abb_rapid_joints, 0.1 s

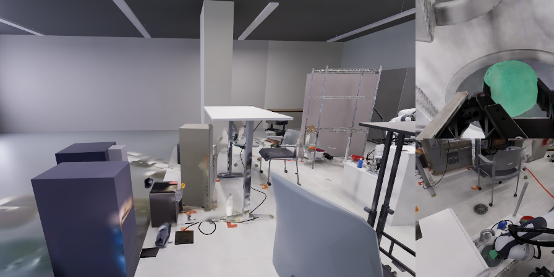R joints -3 95 18 -75 29 174 -111, 562 157 -3, 10 34 -93, -97 23 -2, 53. Camera 2762 2234 971, -4 -97 -24, -100 5 0
MoveAbsJ [-3.3,95.5,17.9,-74.8,28.6,174.4,-110.9], vmax, fine, tool0;
g_MoveTo 52.5;

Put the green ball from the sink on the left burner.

MoveAbsJ [-19.3,89.4,28.1,-89.8,27.4,178.6,-124.8], vmax, fine, tool0;
g_MoveTo 12.2;
